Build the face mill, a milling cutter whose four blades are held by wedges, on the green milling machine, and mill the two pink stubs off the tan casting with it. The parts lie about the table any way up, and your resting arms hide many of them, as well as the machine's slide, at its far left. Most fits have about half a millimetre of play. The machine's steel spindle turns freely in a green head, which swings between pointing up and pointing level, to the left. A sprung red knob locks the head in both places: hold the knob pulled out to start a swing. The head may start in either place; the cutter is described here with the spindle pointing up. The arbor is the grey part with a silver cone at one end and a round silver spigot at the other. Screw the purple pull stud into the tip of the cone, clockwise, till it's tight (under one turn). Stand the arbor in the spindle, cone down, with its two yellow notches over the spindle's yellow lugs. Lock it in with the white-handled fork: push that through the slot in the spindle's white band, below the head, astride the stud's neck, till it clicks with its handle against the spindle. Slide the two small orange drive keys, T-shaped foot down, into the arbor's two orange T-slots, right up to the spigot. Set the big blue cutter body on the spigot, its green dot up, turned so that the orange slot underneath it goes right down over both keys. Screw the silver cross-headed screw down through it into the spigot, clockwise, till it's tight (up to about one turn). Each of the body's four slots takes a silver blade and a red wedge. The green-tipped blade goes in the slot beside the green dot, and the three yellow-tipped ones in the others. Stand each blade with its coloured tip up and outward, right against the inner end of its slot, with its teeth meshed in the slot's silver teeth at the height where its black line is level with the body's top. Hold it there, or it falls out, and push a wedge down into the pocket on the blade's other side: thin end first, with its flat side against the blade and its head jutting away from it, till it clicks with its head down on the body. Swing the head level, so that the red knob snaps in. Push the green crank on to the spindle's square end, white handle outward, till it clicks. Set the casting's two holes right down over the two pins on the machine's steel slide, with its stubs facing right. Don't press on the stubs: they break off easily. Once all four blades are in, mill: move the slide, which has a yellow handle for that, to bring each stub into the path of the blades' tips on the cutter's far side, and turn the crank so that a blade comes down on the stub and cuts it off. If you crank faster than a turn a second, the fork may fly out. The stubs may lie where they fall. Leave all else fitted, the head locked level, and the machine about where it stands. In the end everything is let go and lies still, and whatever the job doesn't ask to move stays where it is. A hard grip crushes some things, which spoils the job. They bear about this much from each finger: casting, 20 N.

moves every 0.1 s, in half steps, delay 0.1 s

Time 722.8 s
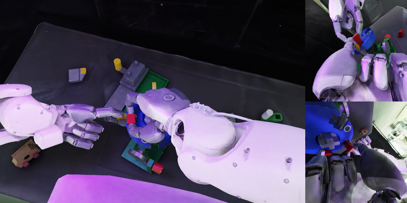C566 R490635299448585500500501400019e583557244 L480644301598499482501600498057e386568262

R500504500
R500506500
R500508500e482484504
R500508502e480480502
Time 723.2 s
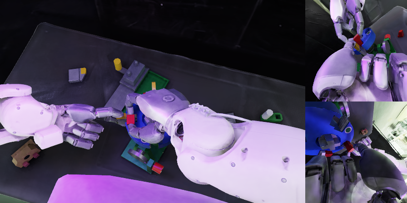C566 R490636299448585500500500400019e582557245 L480644301598498482501600498057e386568262

hold
hold
hold
hold
hold
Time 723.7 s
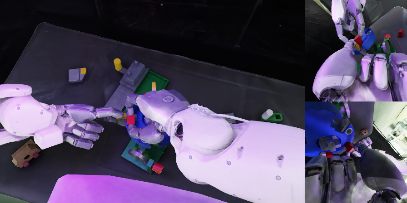C566 R489637299448585500500500400019e580556245 L480644301598498482501600498057e386568262

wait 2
R502500500502502500515
R502500500502502500515
R500500500500500498513
hold
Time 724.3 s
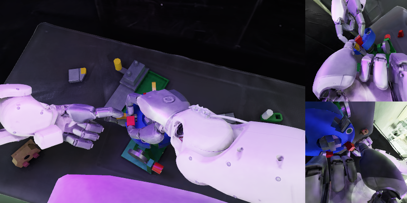C566 R490637299448585501499501400027e580555245 L480644301598498482501600498057e386568262

hold
hold
hold
R500484500
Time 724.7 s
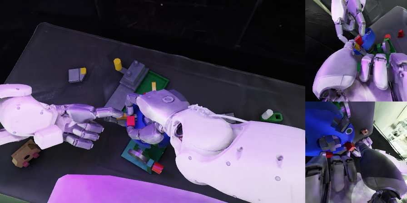C566 R490637299448586501500501400029e580555245 L480644301598498482501600498057e386568262

R500468500
R500480502
R502496500
hold
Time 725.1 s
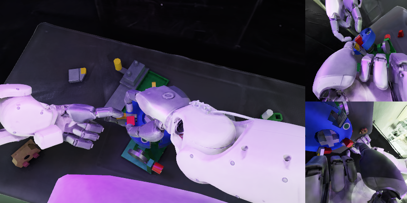C566 R490633299449586501500501400029e580553244 L480644301598498482501600498057e386568262

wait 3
R498502500
R494502501
R494504499
R494504499
R492502500e482486504
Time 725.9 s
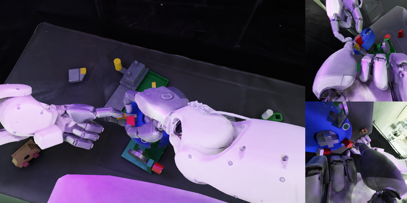C566 R489633299449586501500501400029e580553244 L480644301598498482501600498057e386568262

R494502499498500498500e480482502
R496500499500500498470
R498500500500500500470
hold
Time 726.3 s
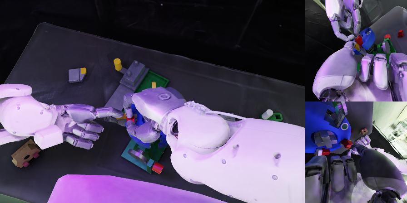C566 R488634299449586500499500400003e577551245 L480644301598498482501600498057e386568262

hold
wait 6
R500504500
R500506500
R500506500
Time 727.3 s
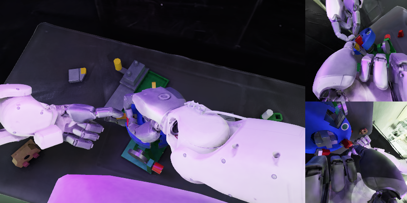C566 R488634299449586500499500400000e577551245 L480644301598498482501600498057e386568262

R500506500
R500506500
R500504500e488490501
R500506500e486490501
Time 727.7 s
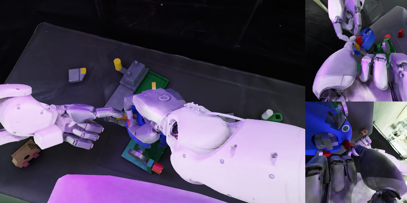C566 R488635299449586500499500400000e577552246 L480644301598498482501600498057e386568262

R500506500
R500506500
R500508500
R500508500
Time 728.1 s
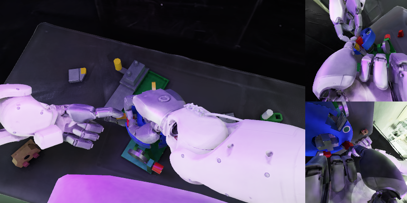C566 R488636299449586500499500400000e575551246 L480644301598499482501600498057e386568262

R500506500
R500506498
R500508498
R500500500
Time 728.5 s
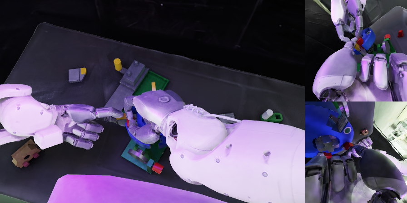C566 R488637299449586501499500400000e575552246 L480644301598499482501600498057e386568262

R500500500
hold
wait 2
R500502498
R502506498
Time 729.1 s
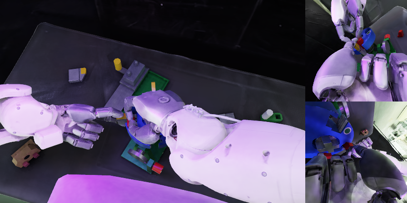C566 R488638299449586500499500400000e575552247 L480644301598499482501600498057e386568262

R502506498
R501506496
R503508493
R503510493
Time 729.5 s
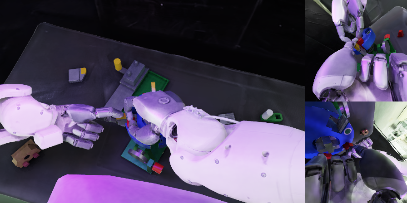C566 R488638299449586501499501400000e575552247 L480644300598499482501600498057e386568262

R501508496
R501506496e492494500
R501504496e492492500
R501504496
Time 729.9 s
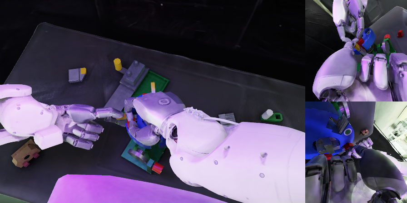C566 R488639299449586501499501400000e574552247 L480644300598499481501600498057e386568262

R501506496
R501506496
R501504496
R501504496
R503508495
R503510495
R503508495
R503508495
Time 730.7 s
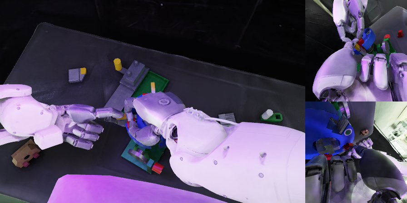C566 R488639299448586501499501400000e574551247 L480644300598499482501600498057e386568262

R503508495
R503508495
R503508495
R503506495
R503506495
R503508495
R503508495 L500500500500500500518
R503506495 L500500500500500500518
R503506495 L500500500500500500516
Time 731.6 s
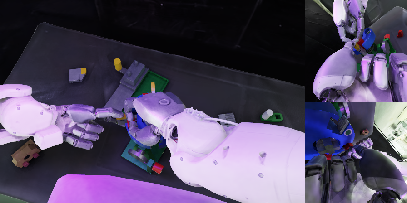C566 R488639299448586501499501400000e574551247 L480644301598498482501600498062e386568262

R501506496
R501506496
R502506498
R503506497
R503506495
R503506495
R503506497
R502504498
R501504496
R503506495
R503506497
R502506498
R503508495
R505510495
R503510495
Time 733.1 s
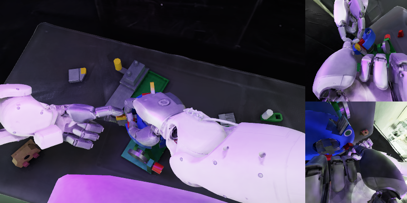C566 R488639298448586501500501400000e574551247 L480644301598499482501600498069e386568262

R503508495
R505508495
R505508495
R503508495
R503508495
R505508495
R505510495
R503502495 L496500501
R503494497 L492500502
R502490500 L490498502
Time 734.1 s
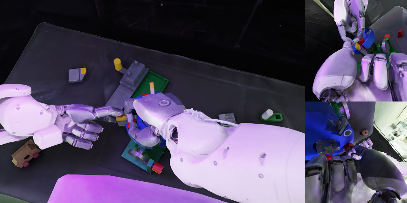C566 R488639298449586501500501400000e574551247 L479644301598499482501600498069e385568262

R500488502 L490498502
R500488502 L493500504
R500488502 L493500504
R500490500 L492500502
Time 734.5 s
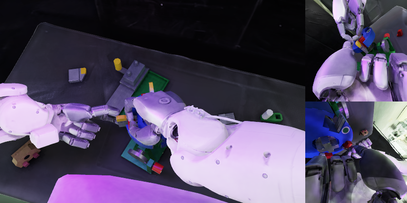C566 R488637298449586500500500400000e574550246 L477644301598499482501600498069e385568261

R500490500 L494498501e504490501
R500492502 L496498501e507488505
R500492502 L497498503
R498492502e493488495 L497498503
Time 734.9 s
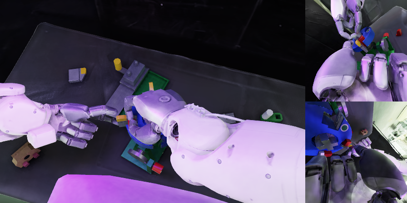C566 R488635298449586500500500400000e574549245 L476645301598499481501600498069e385567261

R498492502e491488496 L496498501
R500492500 L496498501
R500492500 L496498501
R500494502 L494500501
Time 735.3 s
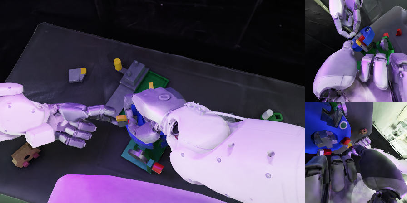C566 R488634298449586500499500400000e574547244 L475644301598499482501600498069e384567260

R500494502 L494500501e507490505
R500492500 L497498503e507488505
R498492500 L499496504
R498492500 L496498501
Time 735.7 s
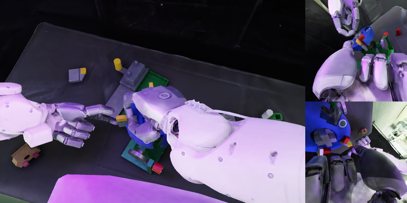C566 R488632299449586500499500400000e574547244 L474644302598499482501600498069e385565260

R500496502
hold
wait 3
L494506510507502503500
L485510518512504506500
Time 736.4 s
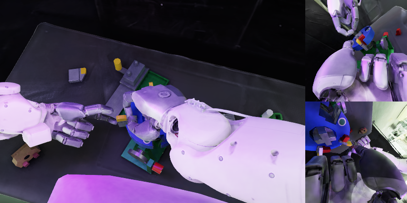C566 R488631299449586500499500400000e574546243 L473645302598499481501600499069e385565260

L484512518514506507500
L484512518514506507500
L487510517512504506500
L487510517512504506500
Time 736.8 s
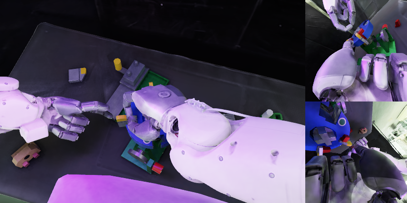C566 R488632299449586500499500400000e574546243 L470647306597506478496599509069e386565261

L485512518512504506500
L484512518512504508500
L484512518514506507500
L485510518512506506500
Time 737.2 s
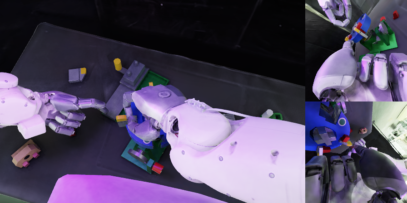C566 R488632299449586500499500400000e574546243 L467649310596513475491598518069e387565262

L487510517512504506500
L486512520514504507500
L484512520514506507500
L484512518512506508500
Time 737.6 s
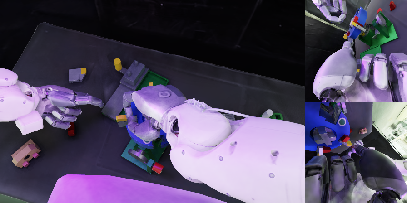C566 R488632299449586500499500400000e574546243 L464651313594520473488596527069e388565263

L487512515512504506500
L487510517512504506500
L484512520512504508500
L484512520514506507500
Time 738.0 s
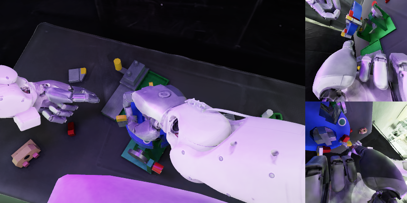C566 R488632299449586500499500400000e574546243 L460654317592528472484591537069e389565265

L485512518514506507500
L487510515512504506500
L485510518512504506500
L484512520514504507500
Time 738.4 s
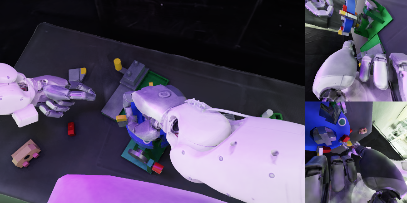C566 R488632299449586500499500400000e574546243 L457657321589535471481586546069e390565266

L484512520514506507500
L485512518512506508500
L487512515512504506500
L485510518512504506500
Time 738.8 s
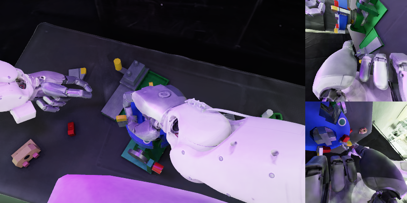C566 R488632299449586500499500400000e574546243 L454659325586543472478580555069e391566268

L485512518512506508500
L485512518514506507500
L484512520514504507500
L485512518512504506500
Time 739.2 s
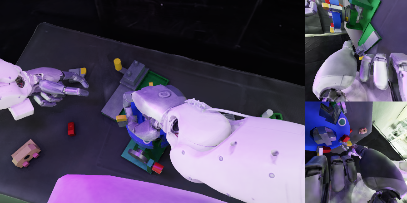C566 R488632299449586500499500400000e574546243 L450662329582550473476573564069e393566269

L487510515512506506500
L485512518514506507500
L484512520514504507500
L485512518512504508500
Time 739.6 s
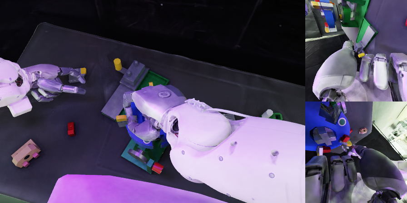C566 R488632299449586500499500400000e574546243 L447664333579557475475565571069e394567270

L487510515512506506500
L485510518512506506500
L485512518512504508500
L485512518514506507500
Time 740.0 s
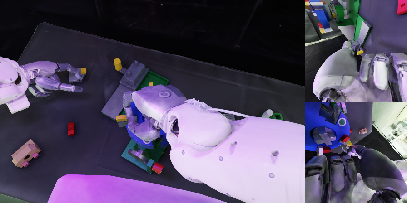C566 R488632299449586500499500400000e574546243 L444666337575563478475557578069e395569272

L484512518513506505500
L487512517512504506500
L487512517512504508500
L485512518512506508500
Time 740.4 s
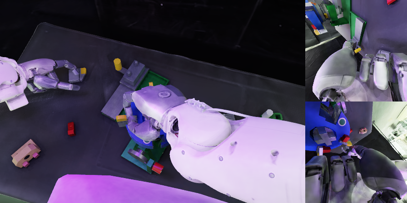C566 R488632299449586500499500400000e574546243 L440669341570568481475548584069e397570273

L485512518514506507500
L485512518514506507500
L487510515512506506500
L487510515512506506500
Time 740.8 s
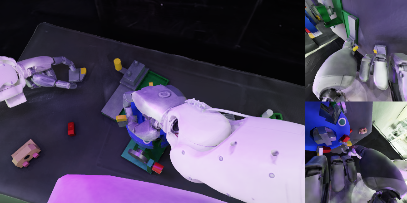C566 R488632299449586500499500400000e574546243 L437671344566574485477538589069e398572275

L485512518512506506500
L486514520512506508500
L485514518514504507500
L487510515513504505500
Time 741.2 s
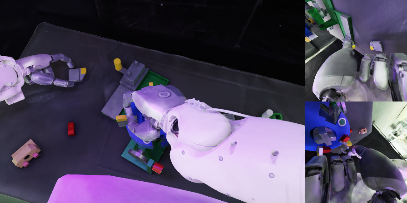C566 R488632299449586500499500400000e574546243 L433674348561578490478529593069e400575276

L487512515512506506500
L487512517512506506500
L487512515512504506500e496520499
L489510515510504506500e493520497
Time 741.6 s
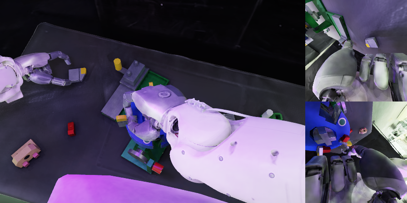C566 R488632299449586500499500400000e574546243 L431676352558582495481519596069e401578277

L487510513510504506500
L490508510509504504500
L497506505
L499508504502502502500
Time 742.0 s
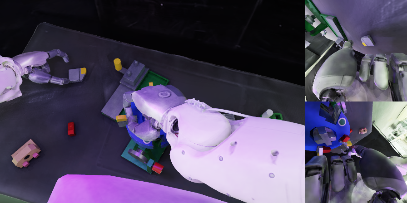C566 R488632299449586500499500400000e574546243 L428678354555584499483512598069e401582277

L499510506505502503500
L501510506
L501510506504502501500
L501508506e495516495
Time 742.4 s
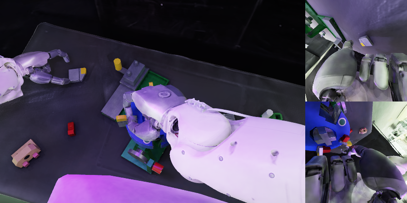C566 R488632299449586500499500400000e574546243 L428680356553585501484509598069e402584278

L499508504502502502500e493514495
L495508503503500503500
L499506504
L501506504502502502500
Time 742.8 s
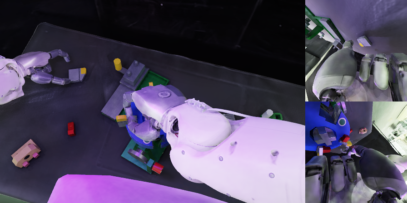C566 R488632299449586500499500400000e574546243 L428682357552585502484507599069e402586278

L501506504
L501506504504502501500
L500506502
L500506502
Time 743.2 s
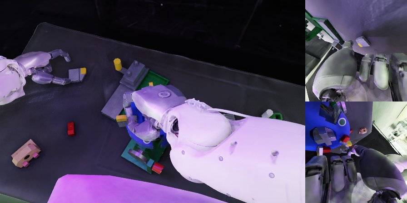C566 R488632299449586500499500400000e574546243 L427683358551586504485505599069e402588278

L501506504502502502500e495512495
L501506504e492514494
L497508503502500502500
L498506502
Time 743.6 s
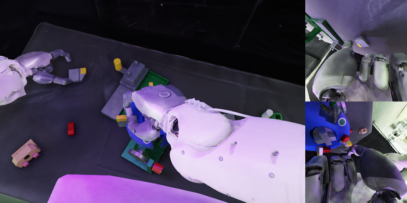C566 R488632299449586500499500400000e574546243 L427684358550586505486503599069e402590277

hold
hold
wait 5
L506506499
L510510500
